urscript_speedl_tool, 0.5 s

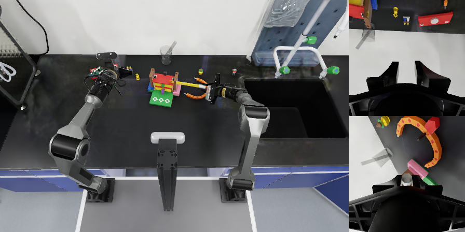R 182 929 719, -66 47 58, -13 70 -70, 18. L -250 738 664, -5 59 81, -100 2 -8, 29. Camera 1038, 2 87 50, 100 -2 0

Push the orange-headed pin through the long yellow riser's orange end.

speedl(in_tool([-0.061, 0.001, 0.075, 0.00, 0.00, 0.00]), a=5) # right
rq_move(255) # right
speedl(in_tool([0.000, 0.000, 0.000, 0.00, 0.00, 0.00]), a=5) # left
rq_move(168) # left
